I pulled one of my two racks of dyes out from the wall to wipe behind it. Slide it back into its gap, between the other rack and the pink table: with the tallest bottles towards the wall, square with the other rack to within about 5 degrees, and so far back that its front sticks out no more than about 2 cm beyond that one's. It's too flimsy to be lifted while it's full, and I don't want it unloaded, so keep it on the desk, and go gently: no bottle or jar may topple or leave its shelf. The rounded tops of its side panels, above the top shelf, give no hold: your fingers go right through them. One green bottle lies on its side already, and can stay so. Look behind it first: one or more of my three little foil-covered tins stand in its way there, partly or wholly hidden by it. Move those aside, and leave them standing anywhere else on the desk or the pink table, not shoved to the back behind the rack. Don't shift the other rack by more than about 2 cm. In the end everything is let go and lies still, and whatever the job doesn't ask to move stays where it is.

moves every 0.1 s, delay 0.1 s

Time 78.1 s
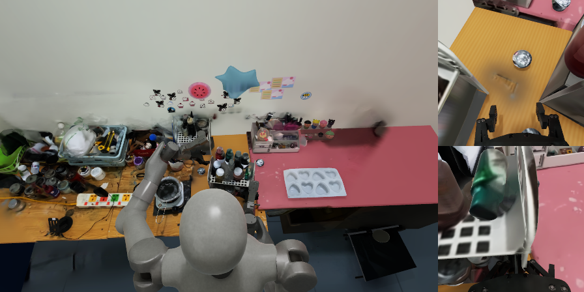C556 R530779370513550586599500486003e552757240 L473775414563572530543500410058e402732321

R501498502500494500498e525500506
R501498503501494499497
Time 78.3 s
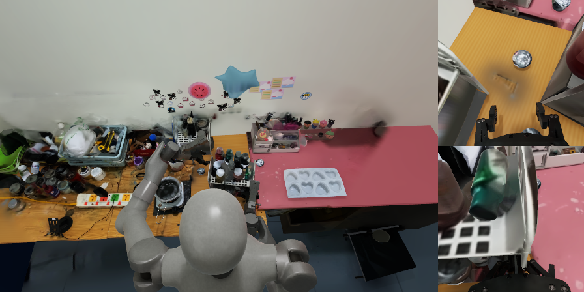C556 R530779371509550586599500490003e556757241 L473775414563572530543500410058e402732321

R502498502501494500497
R502498502500494500497
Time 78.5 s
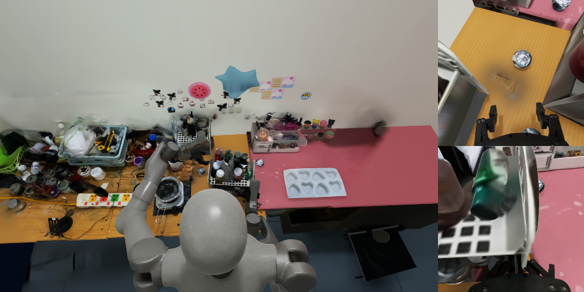C556 R530779371505550587600500494003e559757241 L473775414563572530543500410058e402732321

R502498501500495500497
R502498502500495500497
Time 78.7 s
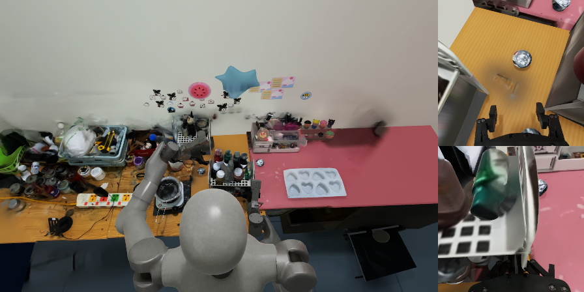C556 R530779371502550587600500498003e562756242 L473775414563572530543500410058e402732321

R502498502500494500497
R501498501500495500497
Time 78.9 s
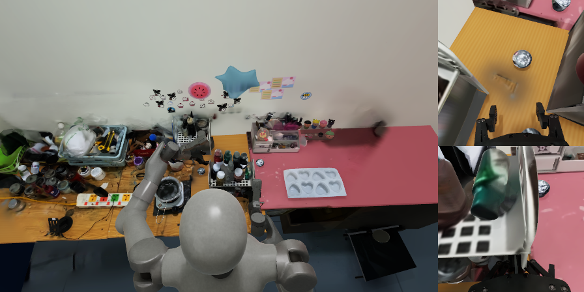C556 R531779372498550586600500502003e565756242 L473775414563572530543500410058e402732321

R501498501501497500497
R500498501
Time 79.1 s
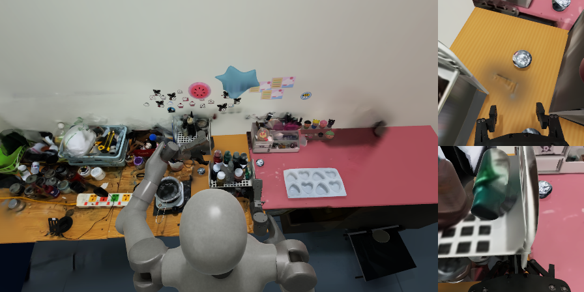C556 R531779372496550586600500505003e566756242 L473775414563572530543500410058e402732321

R500498501
R500498501
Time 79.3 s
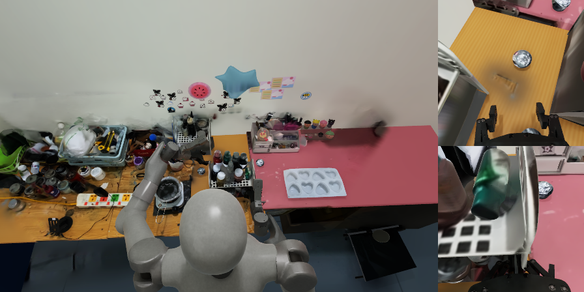C556 R531779372496550587600500505003e567755242 L473775414563572530543500410058e402732321

R500498501
R500498500
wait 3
L511506504500501501500
L522511509500502501500
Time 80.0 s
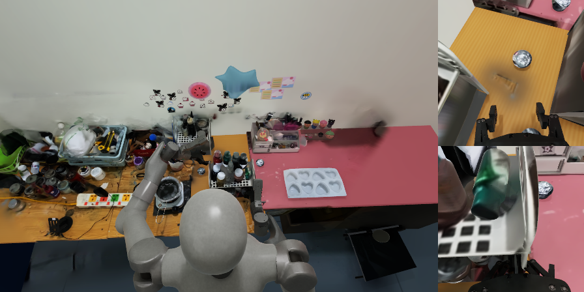C556 R531779372496550587600500505003e567755242 L473776415562572530543500410058e404732322

L532513509500504500500
L533514508500504500500
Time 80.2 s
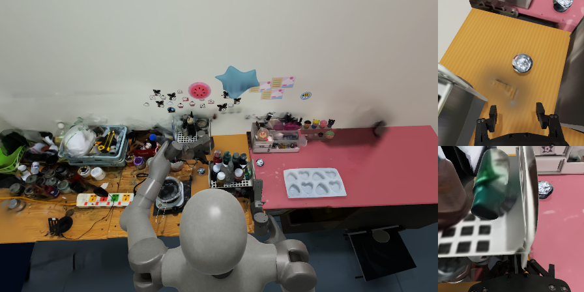C556 R531779372496550587600500505003e567755242 L479779417563572528541500409058e409732324

L525511506500503500500
L526511505501504500500
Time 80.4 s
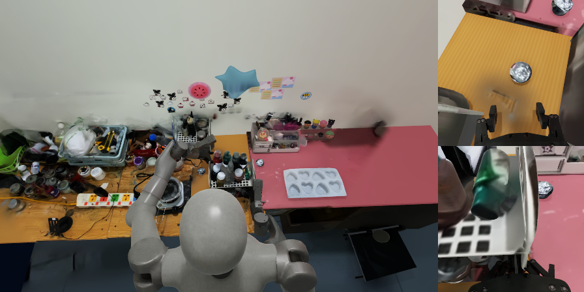C556 R531779372496550587600500505003e567755242 L485781418564572526538500408058e413732327

L529514507501505500500
L527511504500504500500
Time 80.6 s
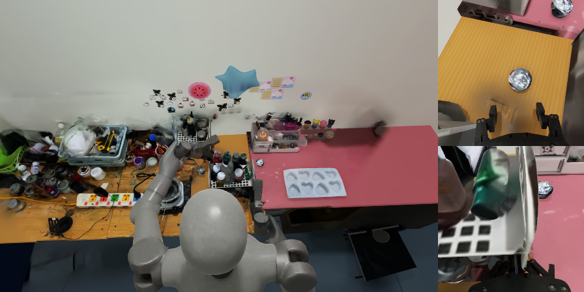C556 R531779372496550587600500505003e567755242 L491784419565572525535500406058e418731329

L522512504500502500500
L522518506501502500500
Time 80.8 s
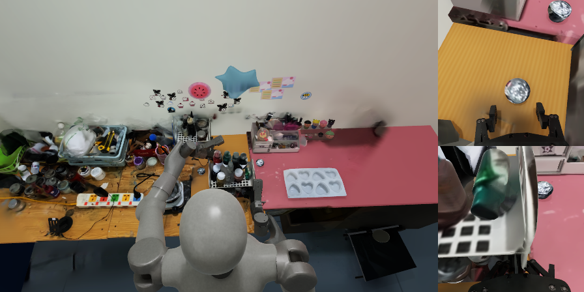C556 R531779372496550587600500505003e567755242 L495786420566571524534500406058e424730331

L519518504
L513514503
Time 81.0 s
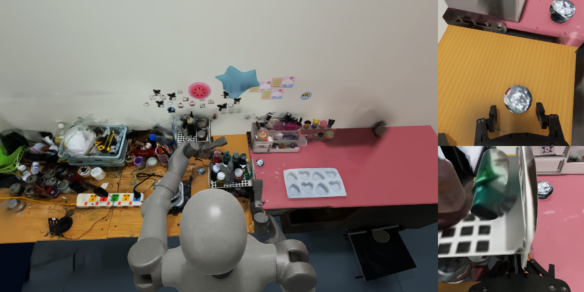C556 R531779372496550587600500505003e567755242 L499791421566571523532500405058e429730332

L509512504
L510512503
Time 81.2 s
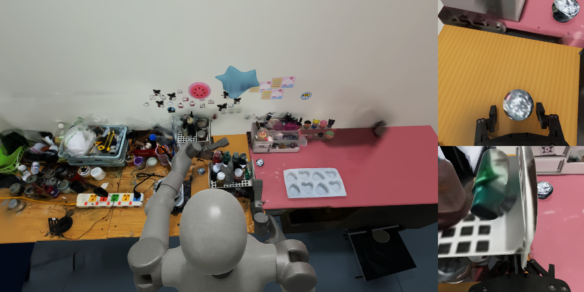C556 R531779372496550587600500505003e567755242 L501793422566571523533500405058e433729333

L506506502500500501473
L503501501500500501473
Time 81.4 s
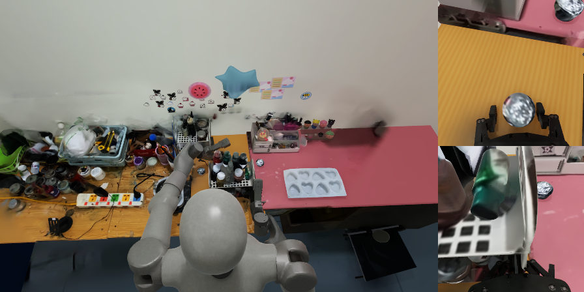C556 R531779372496550587600500505003e567755242 L502795422566571523533500405049e435728334

L501499501500500500482
hold
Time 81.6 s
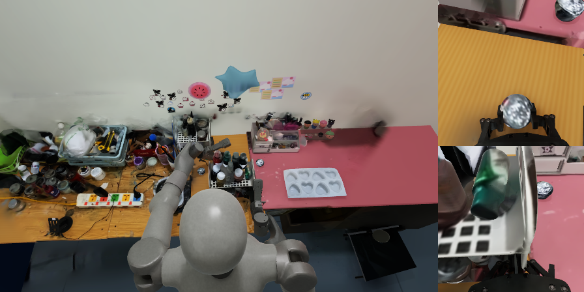C556 R531779372496550587600500505003e567755242 L502795422566571523533500406036e435728334

hold
hold
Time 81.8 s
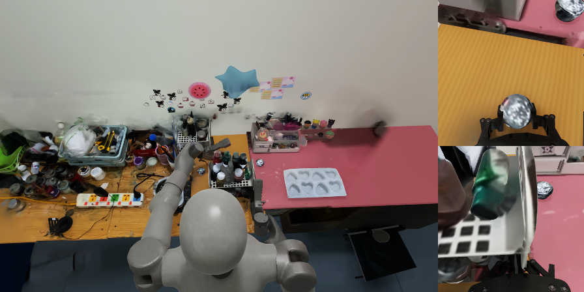C556 R531779372496550587600500505003e567755242 L502795422566571523533500405036e435728334

L495489498500500500506
L488478496
L483476496
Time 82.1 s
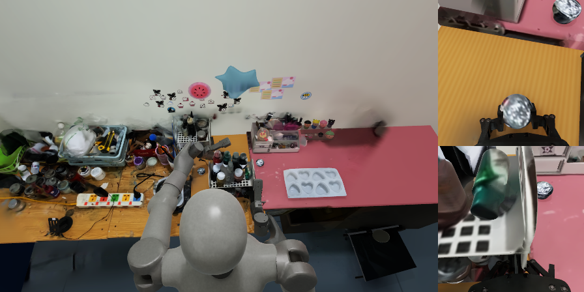C556 R531779372496550587600500505003e567755242 L500790422566572523533500405036e431729333

L485480495
L492489497
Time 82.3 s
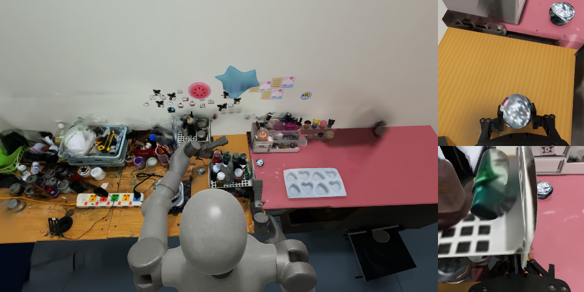C556 R531779372496550587600500505003e567755242 L497786421566572523533501405036e426730332

L497497499
hold
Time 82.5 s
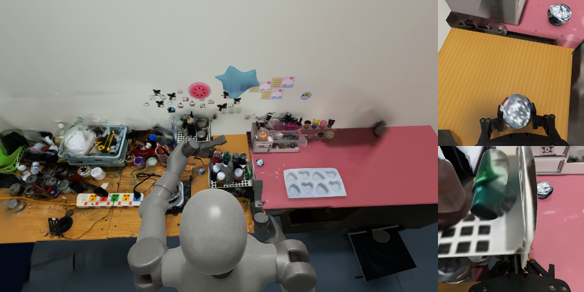C556 R531779372496550587600500505003e567755242 L497785420566571523532501405036e424730332

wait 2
L490502500500495500500
L480504501500490500500
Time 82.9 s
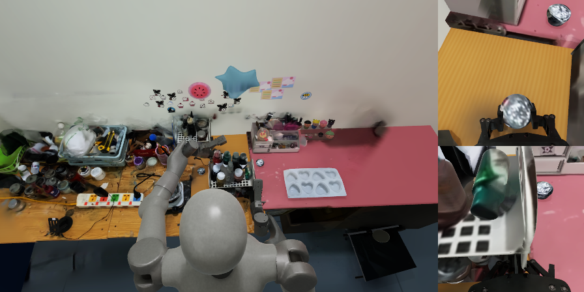C556 R531779372496550587600500505003e567755242 L495785421565571525535501406036e422731330

L473506499500484500500
L473506498500480500500
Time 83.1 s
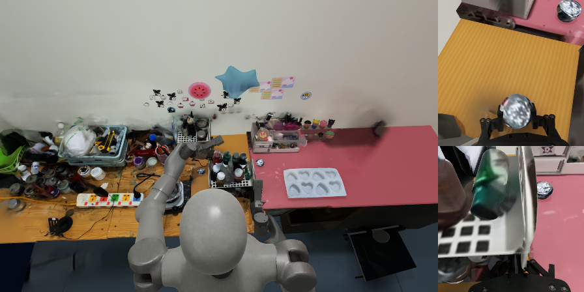C556 R531779372496550587600500505003e567755242 L489786421561572533546501411036e418735326

L478505496500480500500
L483504497500479499500
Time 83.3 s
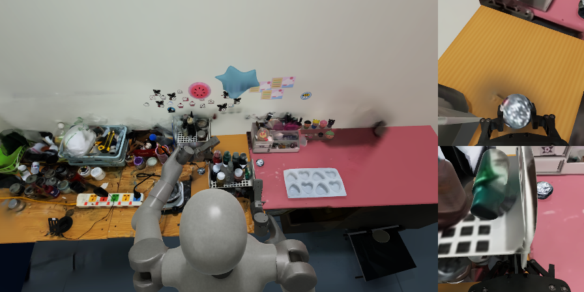C556 R531779372496550587600500505003e567755242 L484788421555572542560502420036e415740321

L487503497500479499500
L487504496499479499500
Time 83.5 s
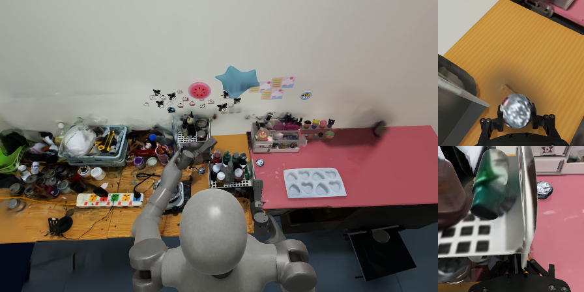C556 R531779372496550587600500505003e567755242 L480788421547572551572502431036e416745316

L490502495500480499500
L489502496500479499500
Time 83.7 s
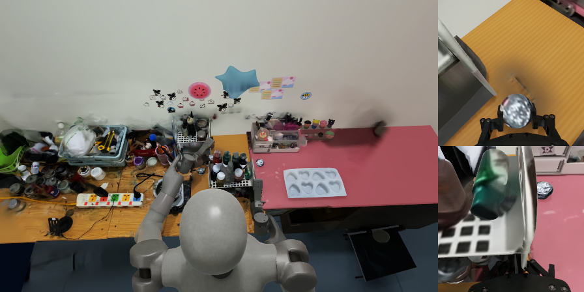C556 R531779372496550587600500505003e567755242 L477789421538572558582502443036e419750311

L486503496500479498500
L483503495500479498500
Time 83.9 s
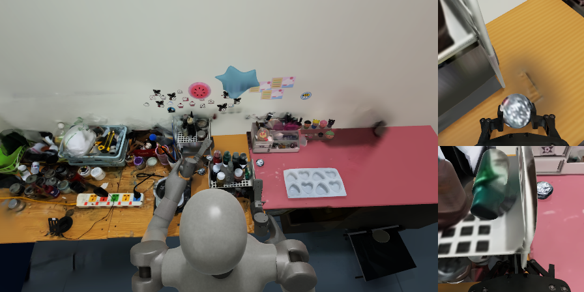C556 R531779372496550587600500505003e567755242 L473789420529571564590502457036e424755306

L479503495499481499500
L480503496499483499500
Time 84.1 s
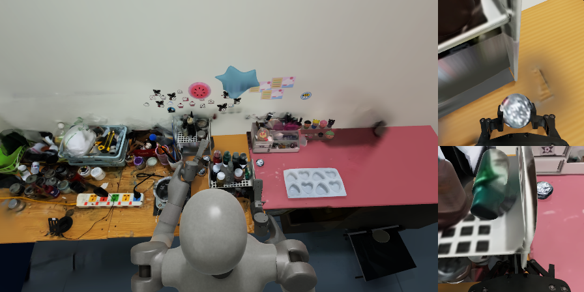C556 R531779372496550587600500505003e567755242 L469790419520572567595501470036e430758302

L486508498500489499500
L496515498500495499500
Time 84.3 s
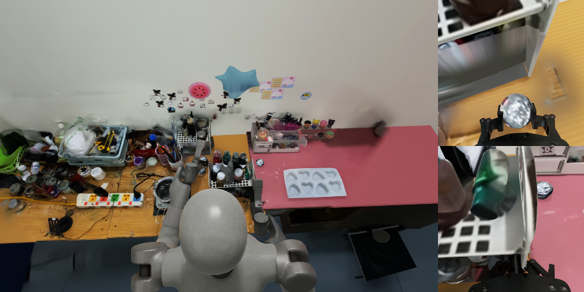C556 R531779372496550587600500505003e567755242 L465791419514572568598501479036e434760300

L497513500e492500499
L500508499e488499501
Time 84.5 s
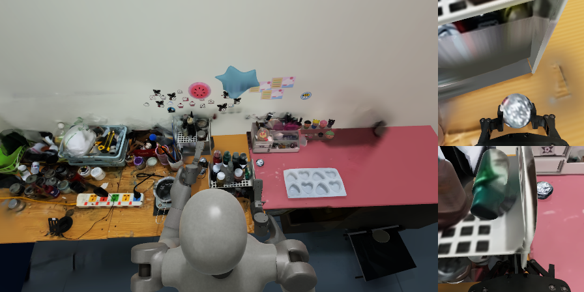C556 R531779372496550587600500505003e567755242 L465794418513572568598500481036e433760299

L498502501500500501523
L500500501500500500523
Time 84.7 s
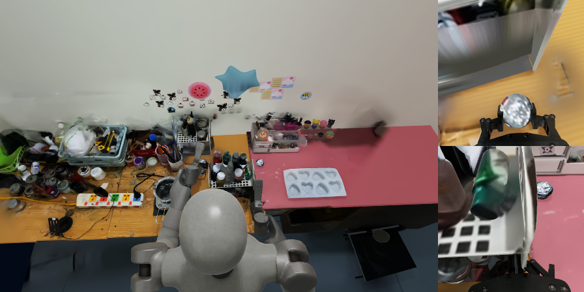C556 R531779372496550587600500505003e567755242 L464795418513572568598501481042e432760299

L500499501501500500516
hold
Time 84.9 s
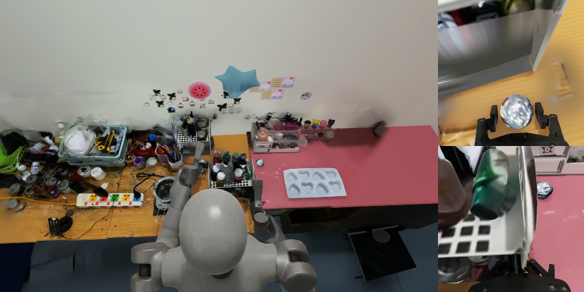C556 R531779372496550587600500505003e567755242 L464795418513572568598501481058e432760299

hold
hold
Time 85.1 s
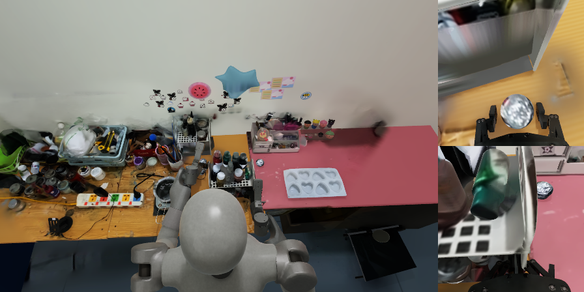C556 R531779372496550587600500505003e567755242 L465795418513571569598501481058e432760299

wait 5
R500501501 L500490498
L499480496
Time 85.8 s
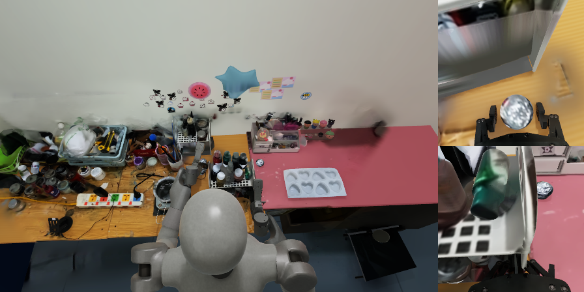C556 R531779372496550587600500505003e567755242 L464793418513571569598501481058e431760299

R500501503 L497469490501500499500
R500502504 L495464484502500499500
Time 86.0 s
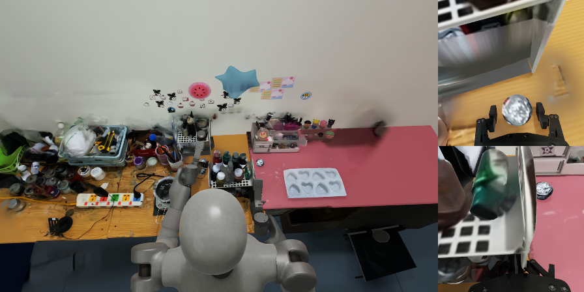C556 R531779372496549587600500505003e567755242 L464787416513571569598501481058e431760298

R500502509 L491465477505501498507e483505481
R500502512 L488468472508501498507e476506473
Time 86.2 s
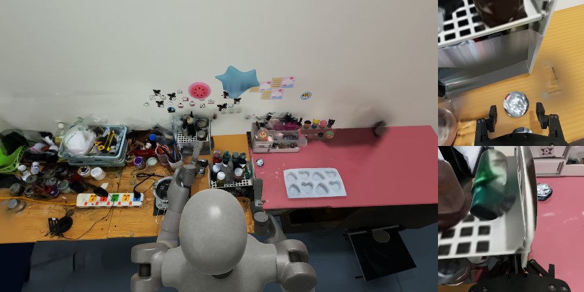C556 R531779374496549587600500505003e567756244 L463779412515568572598499480060e429761294

R501501517 L485473471508500499509
R502501520 L490474473507500498505
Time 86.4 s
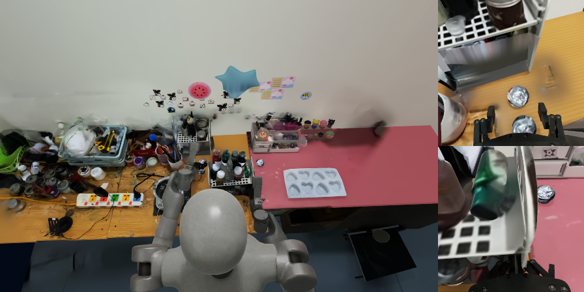C556 R530779377495550587600500506003e566758247 L460773406515563576598500480066e425762289

R503501521 L491481481505500499505
R504501521 L494487486503500499500
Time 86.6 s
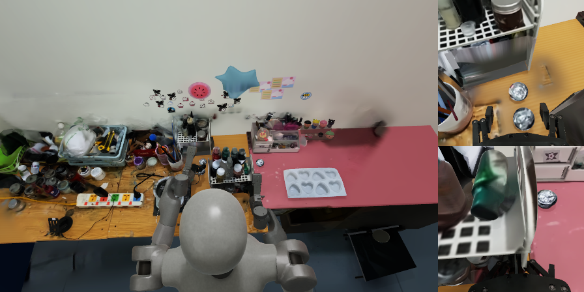C556 R530779381495549587600500506003e565759251 L458768402516560578598501480069e423763284

R504501521 L496494493e488498496
R504501521 L498499498e487497501
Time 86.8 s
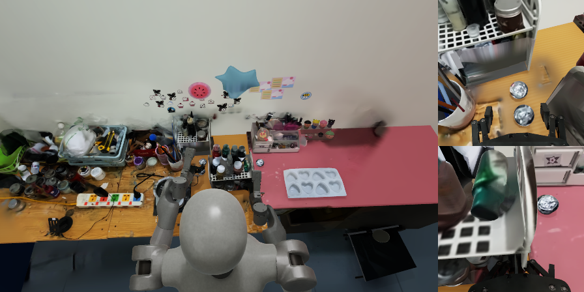C556 R531779385495549587600500506003e564760254 L458767400516559579598499480070e421763282

R504501522
R504501522
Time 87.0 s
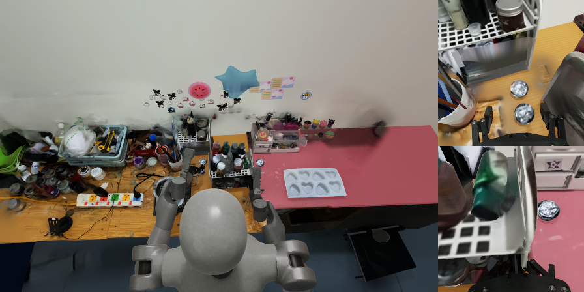C556 R531779389495549587600500506003e564761258 L457767400516559579598500480070e419763282

R504500521
R504500521
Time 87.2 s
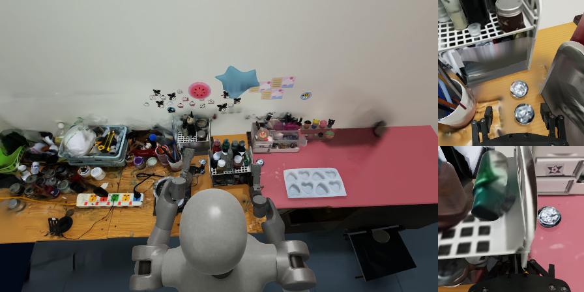C556 R531779393495550587600500506003e563762262 L457767400516559579598500480070e419763283

R503501522 Le489496504
R503501522 Le486495504
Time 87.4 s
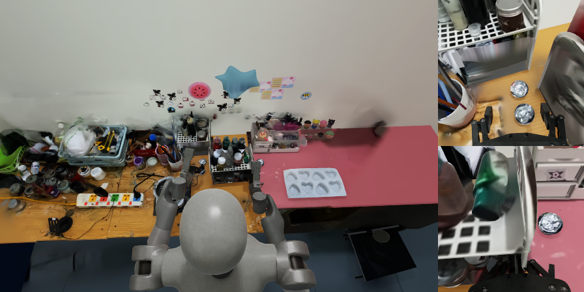C556 R531779397495549587600500506003e562763266 L458767400517559579598499480070e418762283

R503501521
R503501521
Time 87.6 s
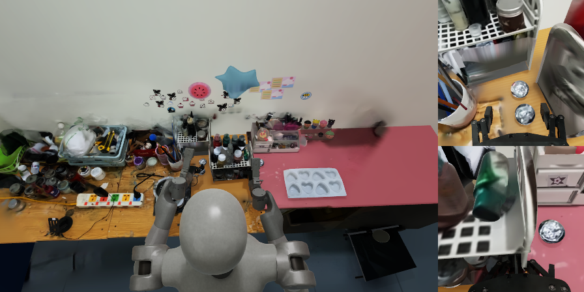C556 R531779401495549587600500506003e561763270 L457767400516559579598501480070e417762283

R503501521
R503501521 Le486495504
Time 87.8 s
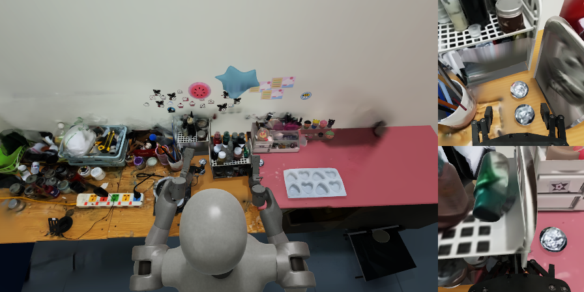C556 R531779406495549587600500506003e561763274 L458767400516559579598500480070e416761284

R503501521 Le484494505
R503501521
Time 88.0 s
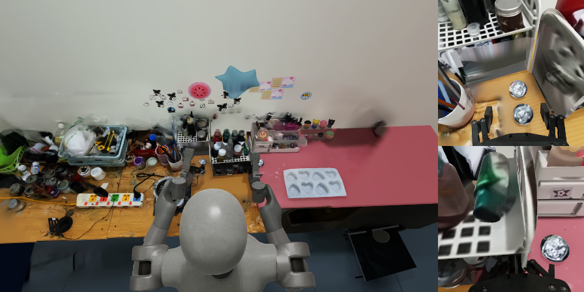C556 R531779410495549587600500506003e560763278 L457767400516559579598500480070e414761284

R503501521
R502500522
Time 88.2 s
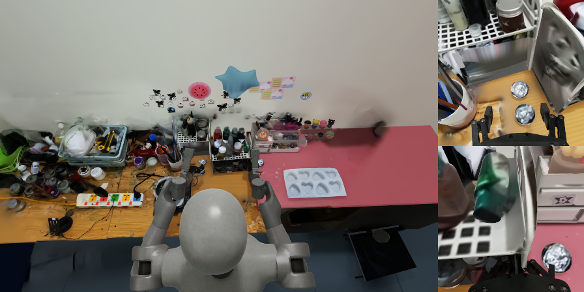C556 R531779414495549587600500506003e560763282 L457767400516559579598501480070e413760284

R502500522 Le485493505
R501500521 Le482491506
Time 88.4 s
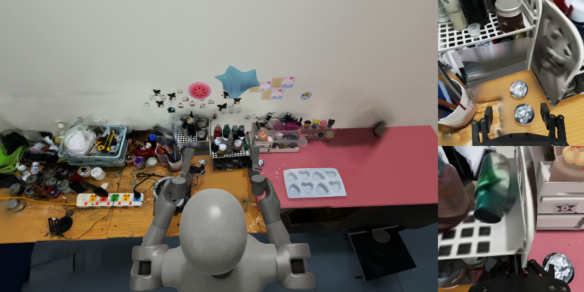C556 R531779418495550587600500506003e559762286 L458767400517559579598499480070e412760285

R501501521 L498500501
R500501521
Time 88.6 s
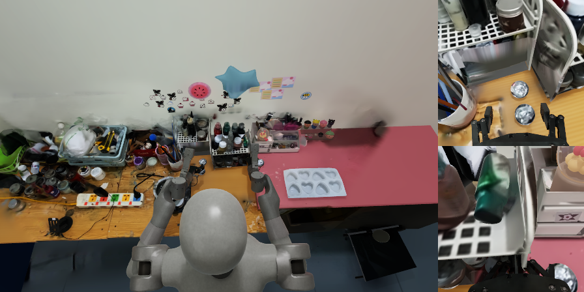C556 R531779422495549587600500505003e558761290 L457767400516559579598501480070e410759285

R500500521
R500500521 Le484492505
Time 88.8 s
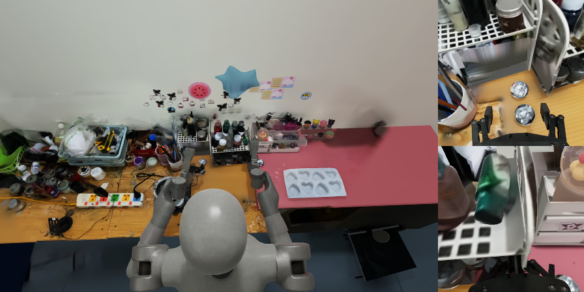C556 R531779426495550587600500505003e558760293 L458767400516559579598500480070e409758286

R501500520 Le482490506
R501500518 L498500500
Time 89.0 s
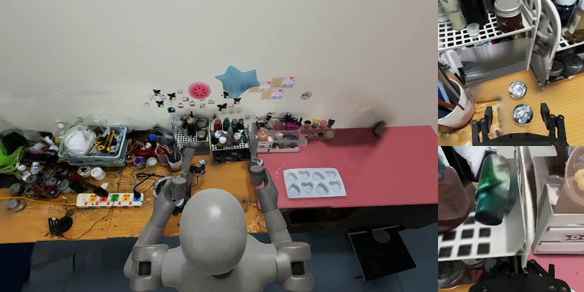C556 R531779430495550587600500505003e557759297 L457767400516559579598500480070e407757287

R501501514
R501501510
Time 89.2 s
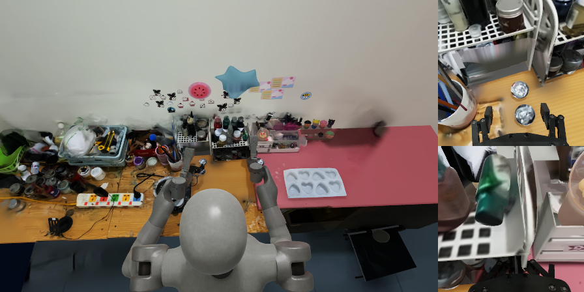C556 R531779433495550587600500505003e557758299 L457767400516559579598500480070e406757287

R501501505e504496507 Le488493504
R501501502e504497504 Le489493504
